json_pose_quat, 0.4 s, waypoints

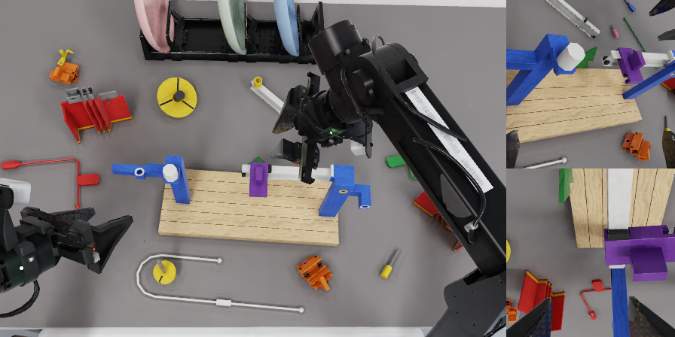R 328 -55 229, 9 50 -86, -99 13 -3, 41. L 186 176 273, 59 -63 -51, -33 -76 56, 77. Camera -5 9 853, 42 -4 -91, 0 -100 4
{"right": {"position": [0.328, -0.055, 0.229], "rotation": [0.207, -0.640, 0.722, 0.162], "gripper": 0.041}, "left": {"position": [0.186, 0.176, 0.273], "rotation": [0.341, 0.868, -0.048, 0.359], "gripper": 0.077}}

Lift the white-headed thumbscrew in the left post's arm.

{"right": {"position": [0.380, -0.063, 0.210], "rotation": [0.187, -0.575, 0.786, 0.132], "gripper": 0.032}, "left": {"position": [0.194, 0.173, 0.272], "rotation": [0.374, 0.879, 0.038, 0.292], "gripper": 0.073}}
